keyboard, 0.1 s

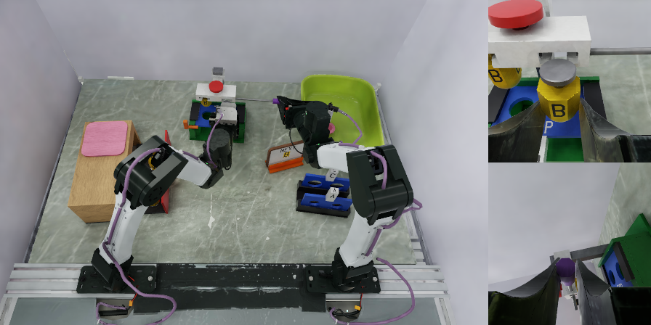R 145 766 679, -20 21 96, -1 98 -22, 16. L -26 813 661, 5 -7 100, 100 2 -5, 35. Camera 946, 3 86 51, 100 -4 0

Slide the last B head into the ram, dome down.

R> x7 L> x35
